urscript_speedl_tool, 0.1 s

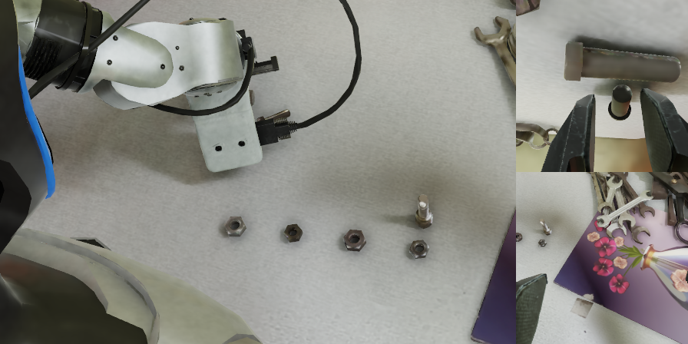R 136 508 190, -4 58 81, 100 2 3, 82. L -152 689 521, -8 81 57, -99 -1 -13, 24. Camera 701, -15 85 50, 98 17 0

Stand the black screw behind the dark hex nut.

speedl(in_tool([0.000, 0.000, 0.000, 0.00, 0.00, 0.00]), a=5) # right
rq_move(0) # right
speedl(in_tool([0.000, 0.000, 0.000, 0.00, 0.00, 0.00]), a=5) # left
rq_move(183) # left
